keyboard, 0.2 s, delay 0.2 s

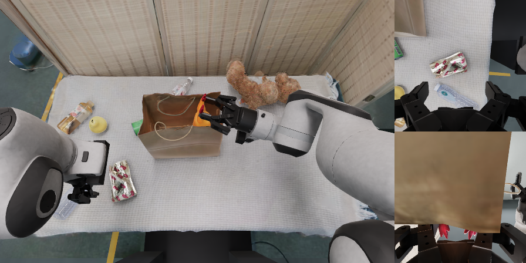R 25 582 331, -96 -15 26, -24 -12 -96, 51. L -274 577 114, 0 100 0, 2 0 -100, 85. Camera 892, 0 92 39, 100 0 0

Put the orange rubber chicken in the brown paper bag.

R> x25
